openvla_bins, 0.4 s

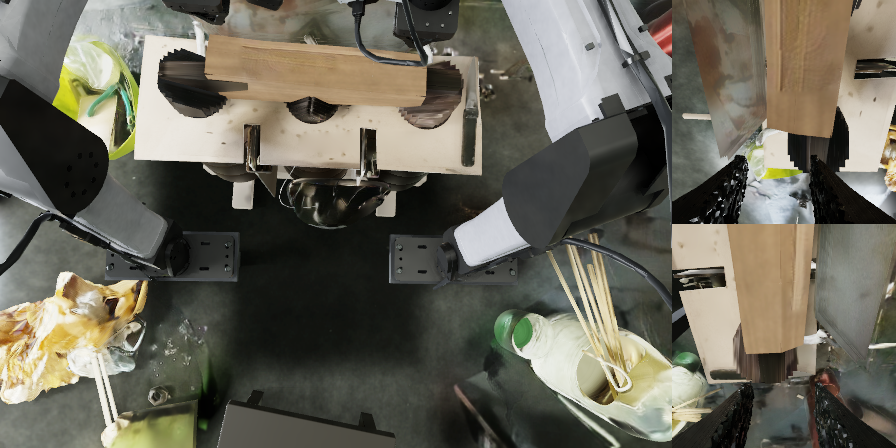R 104 -253 536, 2 4 100, 9 -100 4, 39. L -153 -282 534, -1 3 100, -8 100 -3, 39. Camera 1144, 3 -9 -100

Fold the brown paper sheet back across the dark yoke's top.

done
